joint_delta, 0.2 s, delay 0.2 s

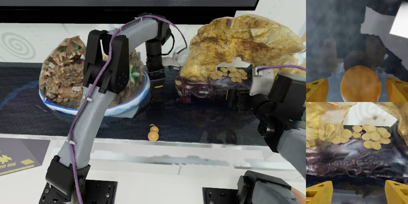R joints -12 52 19 4 -13 -8, 302 -255 123, 88 5 -47, 6 -100 1, 54. L joints -23 146 135 -80 5 53, 441 29 28, -6 -7 -100, -97 -25 8, 58. Camera -84 -4 546, 62 6 -78, 7 -100 -3

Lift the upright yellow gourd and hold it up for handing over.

R502498507494509508501 L500505506491502499499
